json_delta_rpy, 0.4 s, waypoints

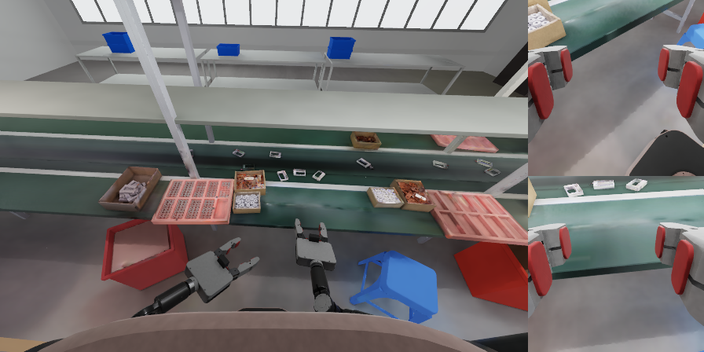R 523 -238 110, 87 -14 -47, -18 -98 -3, 106. L 384 73 120, 61 -58 -53, -71 -71 -3, 106. Base. Camera 80 1 940, 69 -1 -73, 0 -100 1

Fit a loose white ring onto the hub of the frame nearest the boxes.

{"right": {"position": {"x": 0.1, "y": -0.1, "z": 0.0}, "rotation": {"roll": 0.0, "pitch": 0.1, "yaw": 0.1}}, "left": {"position": {"x": -0.1, "y": -0.1, "z": -0.1}, "rotation": {"roll": 0.1, "pitch": 0.0, "yaw": -0.1}}, "base": {"forward": 17.5, "left": -9.7, "turn_left": 1.1}}
